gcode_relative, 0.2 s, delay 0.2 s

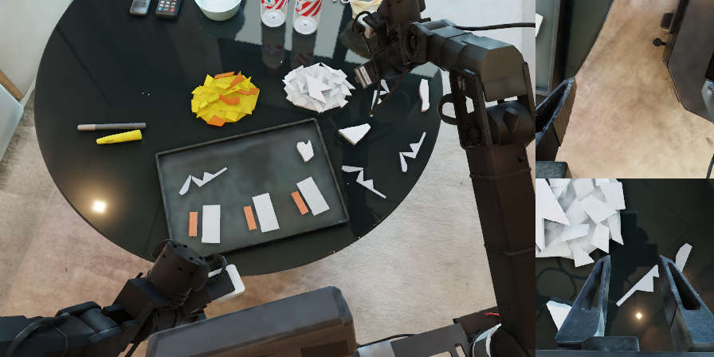R 548 -327 70, 40 11 -91, 26 -97 0, 37. L 174 91 102, 7 -34 -94, -98 -20 0, 99. Camera 103 6 819, 34 -9 -94, -25 -97 0

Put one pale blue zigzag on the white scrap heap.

T1 G91 G1 X-1.8 Y-10.2 Z-3.3 A0.1 B0.4 C-3.6 S36.3
T2 G91 G1 X0.0 Y0.0 Z0.0 A0.0 B0.0 C0.0 S99.5
